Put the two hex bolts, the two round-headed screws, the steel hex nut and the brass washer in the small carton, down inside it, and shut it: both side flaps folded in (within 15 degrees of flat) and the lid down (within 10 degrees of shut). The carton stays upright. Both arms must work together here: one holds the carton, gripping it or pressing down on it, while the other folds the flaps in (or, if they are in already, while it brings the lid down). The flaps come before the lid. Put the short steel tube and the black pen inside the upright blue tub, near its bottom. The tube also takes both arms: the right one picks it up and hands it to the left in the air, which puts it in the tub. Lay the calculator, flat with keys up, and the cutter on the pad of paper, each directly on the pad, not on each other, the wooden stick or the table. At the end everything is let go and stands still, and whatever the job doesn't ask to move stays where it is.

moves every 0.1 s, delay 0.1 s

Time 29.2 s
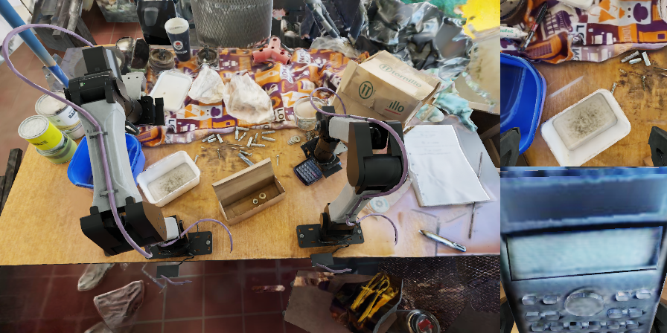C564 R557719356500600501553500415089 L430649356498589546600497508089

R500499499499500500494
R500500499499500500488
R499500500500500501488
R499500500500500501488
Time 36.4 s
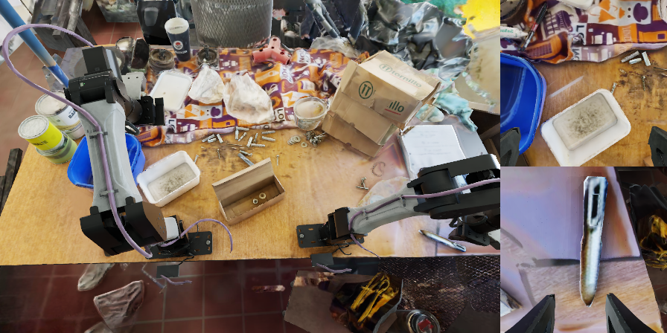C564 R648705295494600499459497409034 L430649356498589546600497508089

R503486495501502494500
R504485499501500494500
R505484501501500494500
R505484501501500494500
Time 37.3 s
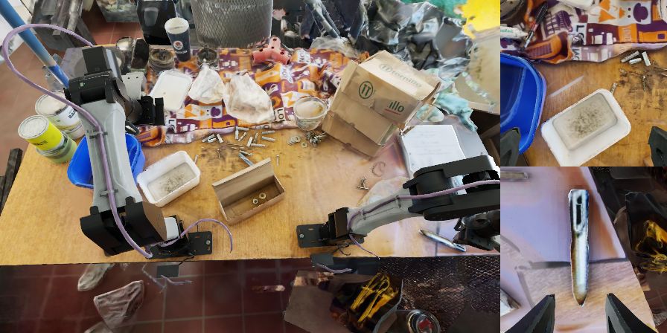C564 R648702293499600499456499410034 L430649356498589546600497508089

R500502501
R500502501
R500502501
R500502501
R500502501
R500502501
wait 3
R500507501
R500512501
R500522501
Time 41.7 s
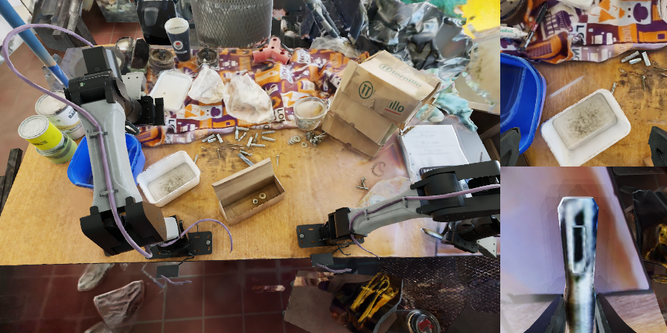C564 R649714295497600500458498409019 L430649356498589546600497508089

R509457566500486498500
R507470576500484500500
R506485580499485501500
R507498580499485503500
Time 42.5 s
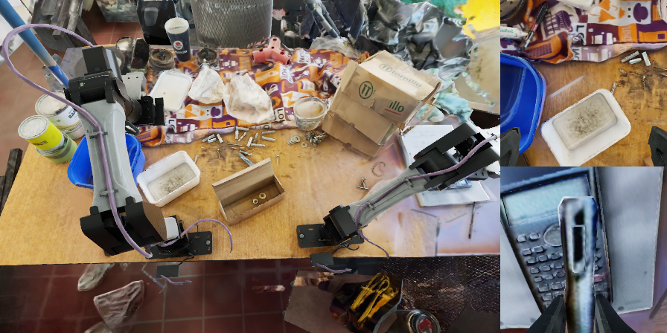C564 R661702344502600500493500400019 L430649356498589546600497508089

R502503549499490502500
R499508539499491501500
R495517525498494503500
R497521518498496502500
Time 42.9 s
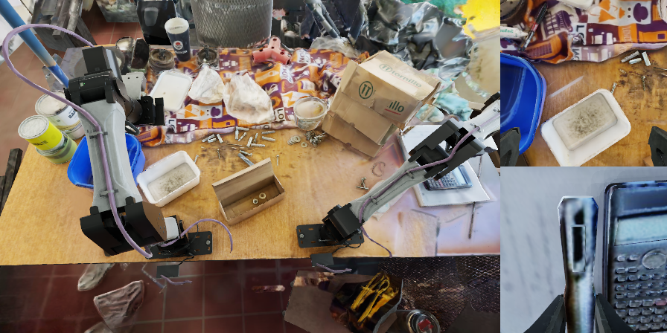C564 R665703361504600502504502400019 L430649356498589546600497508089

R498525510498498503500
R499528505498499503500
R501523504
R502518505
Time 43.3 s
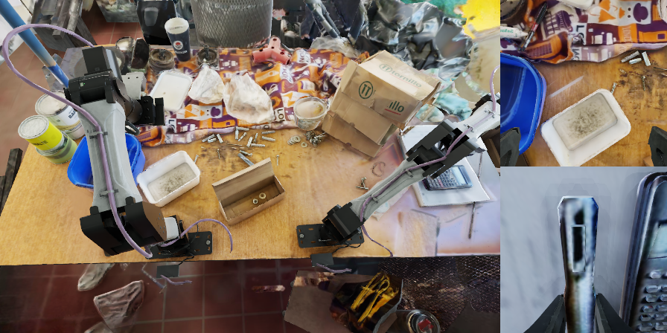C564 R664711364500600499506499400019 L430649356498589546600497508089

R502513505
R501511504
R502507504
R501504504
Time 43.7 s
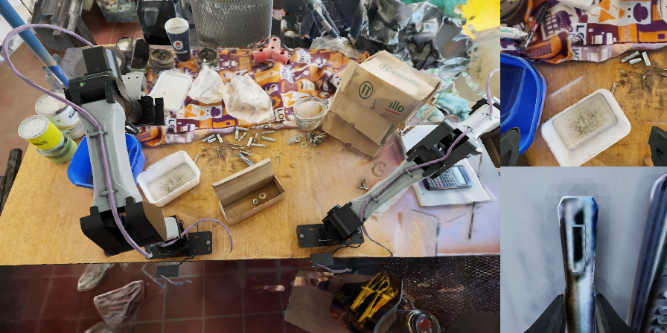C564 R664715364499600499506499400019 L430649356498589546600497508089

R502501505501500499514
R501501504500500499514
R501501504500499499510
R501501504
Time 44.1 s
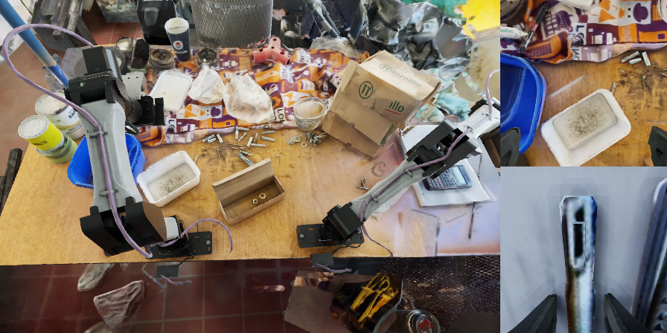C564 R664715364499600499506499400032 L430649356498589546600497508089

R500502503
R500502502
R500503500
R500503500
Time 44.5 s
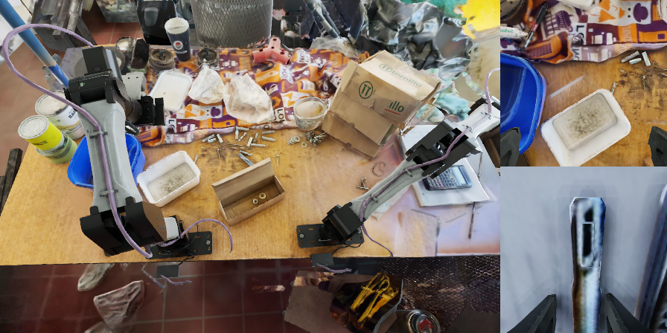C564 R664715365500600499507499400032 L430649356498589546600497508089

R501502499
hold
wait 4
R501492499
R501485499501500499500
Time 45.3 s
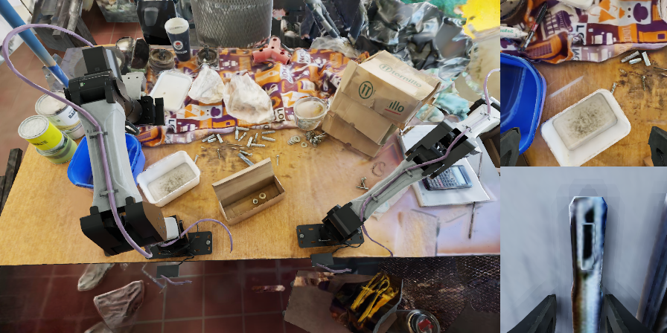C564 R664716365500600499507499400032 L430649356498589546600497508089

R497471496
R492460492501499499500
R482452487500497501495
R474443483499495501495
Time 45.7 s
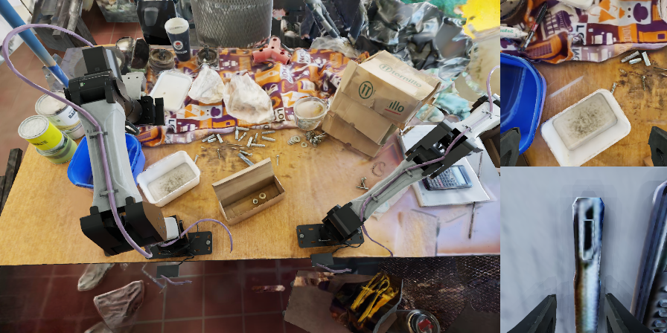C564 R664712365500600499507499400032 L430649356498589546600497508089

R456447472500491501500
R441457464500489500500
R429469458501487499500
R435474464505486495500
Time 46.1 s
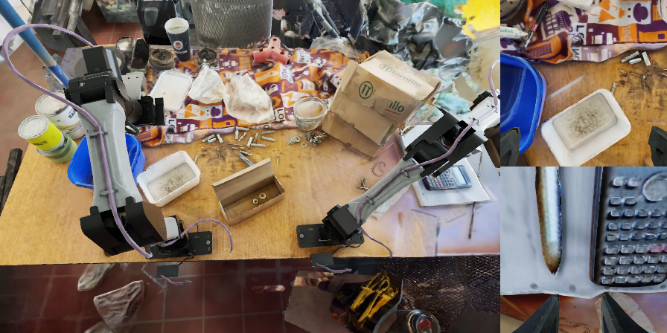C564 R647700355494600495514496401028 L430649356498589546600497508089

R438480465506486493500
R438483464506486493500
R435485465505486494500
R432485466505486495500
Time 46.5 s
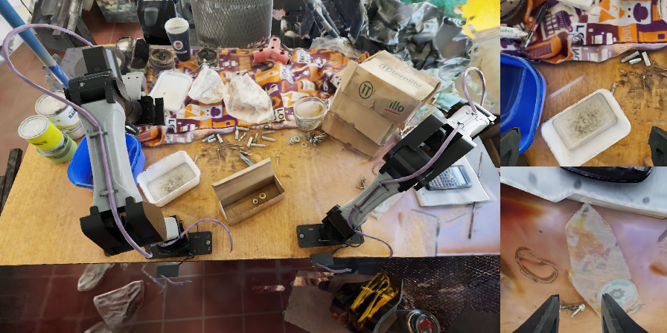C564 R623695341496600496526497403028 L430649356498589546600497508089

R426486474503482497500
R421487481502479498500
R416488494498472500500
R413489500495467501500
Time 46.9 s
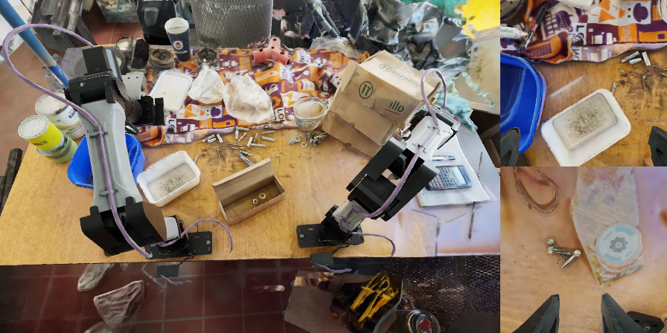C564 R599690336501600499546499411028 L430649356498589546600497508089

R413490508492466502500
R415491510491468502500
R418490510491470501500
R422488514492471500500
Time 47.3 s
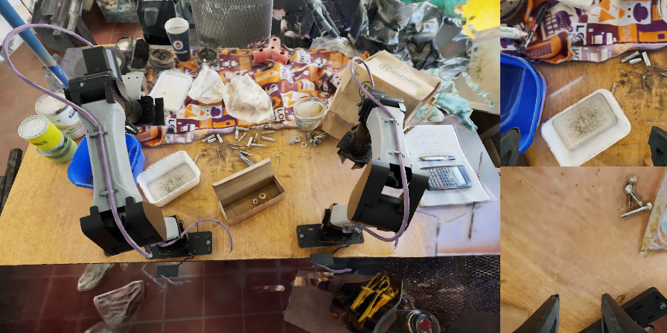C564 R573687342501600495577496436028 L430649356498589546600497508089

R422489513492472500500
R422490511492472500500
R421490509491471501500
R421490507491470501500
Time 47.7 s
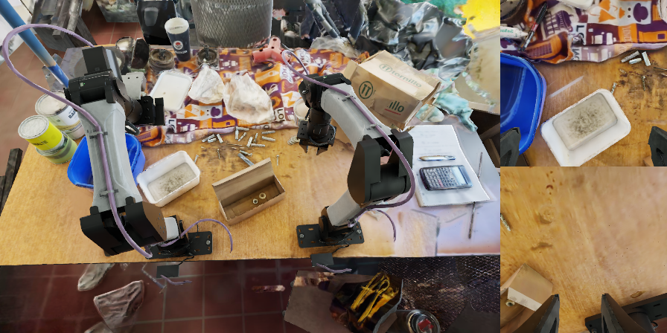C564 R543684352506599489597492476028 L430649356498589546600497508089

R422490505491469501500
R423490503491467501500
R430493501494467503500
R437495500496467505500
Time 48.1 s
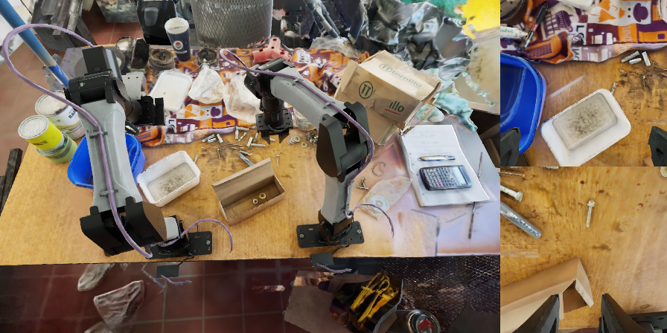C564 R515682360509599488599492512028 L430649356498589546600497508089

R454509496494466502500
R465521496491465500500
R483539492487466495500
R496548491485468493500
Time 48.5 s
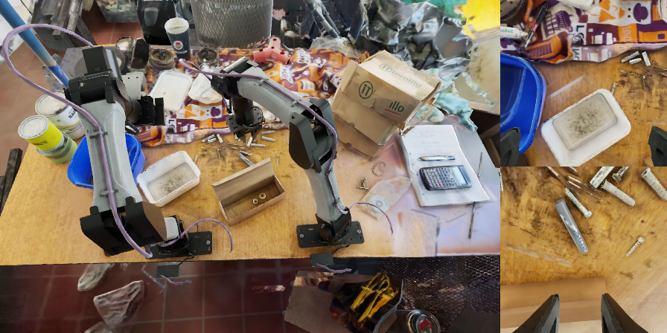C564 R497687362511599489590495544028 L430649356498589546600497508089

R504544490488472495500
R506538492492476498500
R505527493495482500500
R502520496497486501500
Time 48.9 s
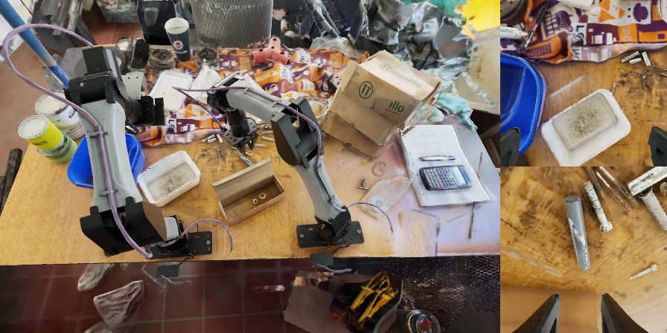C564 R498701360520596481575498566028 L430649356498589546600497508089

R501513498498491501500
R502508497498494500500
R503505496498496499500
R504503494498497499500
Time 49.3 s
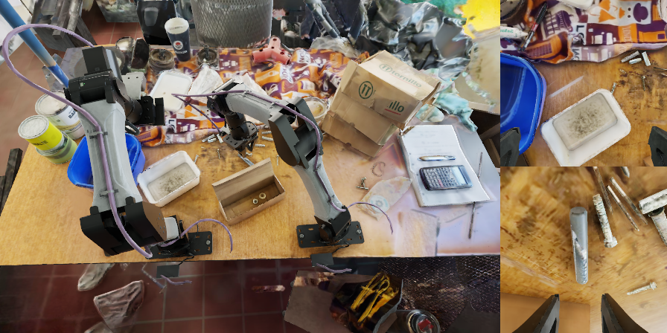C564 R497704361519597483570499571028 L430649356498589546600497508089

R505503494498498499500
R505503493497498499500
R504501494
R501498497
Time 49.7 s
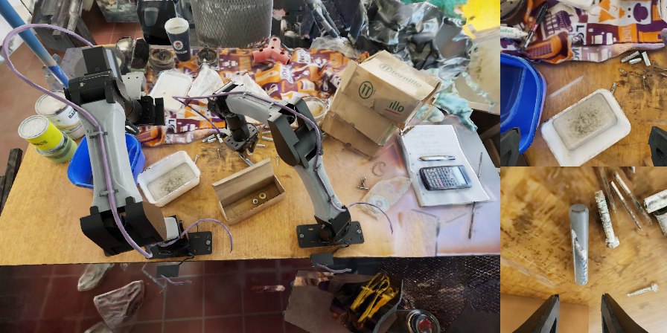C564 R498705360520596482569499573028 L430649356498589546600497508089

R501498497
R500497498
R500498498
R500497499
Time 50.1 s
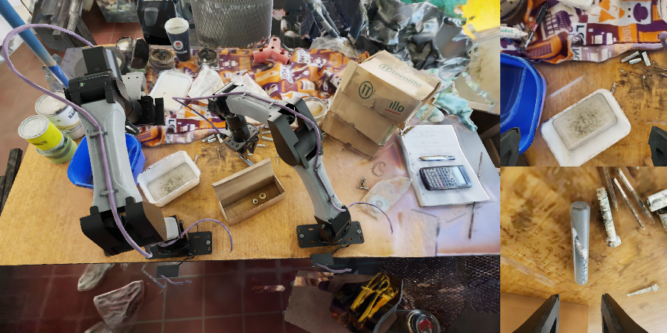C564 R498705360521596481568499573028 L430649356498589546600497508089

R500497499
R500497499
R500497499
R500497499
R500497499
R500497499
R502503499
R503510498
R504519496
R502527498
R500526501503501503500
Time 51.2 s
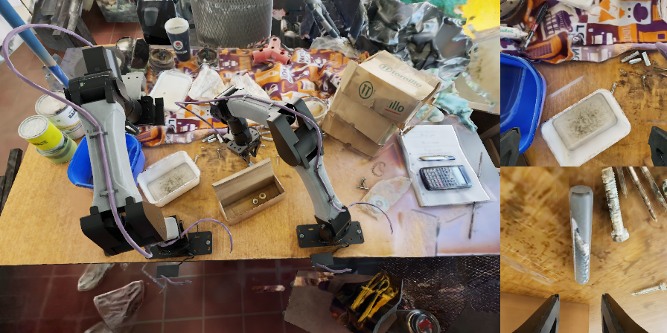C564 R501709357524595479568500573028 L430649356498589546600497508089

R497523504504501504500
R494518506504501504500
R494514506504501504500
R494510506504501504500
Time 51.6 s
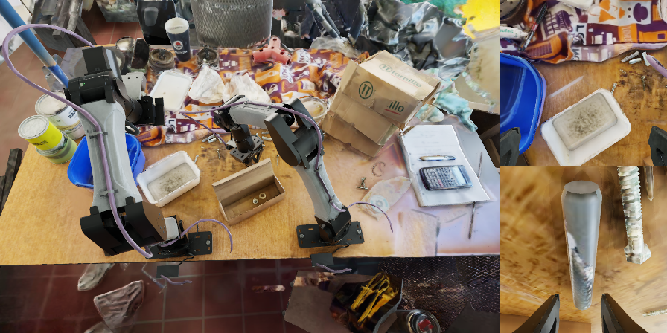C564 R503716355524595479568500573028 L430649356498589546600497508089

R495509505503501503500
R495505506503501503500
R495503506503501502500
R496502505
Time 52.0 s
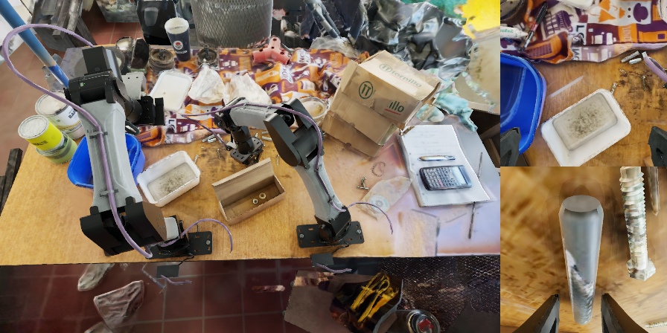C564 R502718356522595480568500573028 L430649356498589546600497508089

R496502504
R497502504502501502494
R497502504502501501494
R498501503501500501488
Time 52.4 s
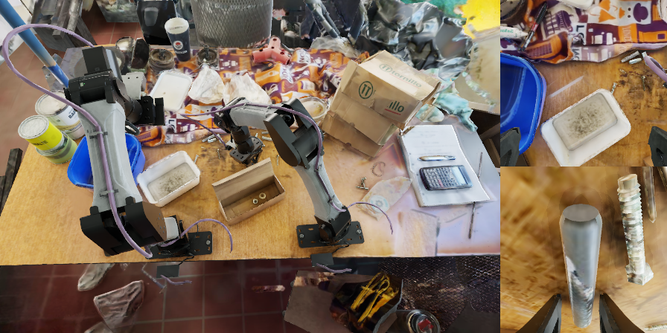C564 R502718356521596481568499573024 L430649356498589546600497508089

R499501502500500500488
R500500501500500500490
R500500501500500500491
R500500501500500500495
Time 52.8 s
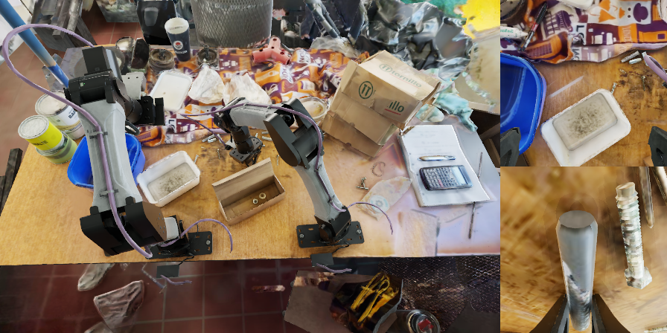C564 R501718356521596481568499573015 L430649356498589546600497508089

R500500501500500500495
R500500501500500500495
R500500501500500500504
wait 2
R498494502 L505502502499501497460
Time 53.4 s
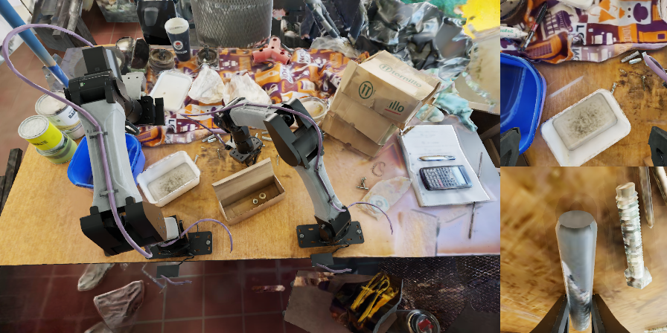C564 R501718356521596481568499573015 L430649356498589546600497508089

R497488503 L511504504498501495460
R495476504499502501500 L522508509496502489472
R496467503497503501500 L533511513494504484494
R495459501490511511500 L541512516493504480500
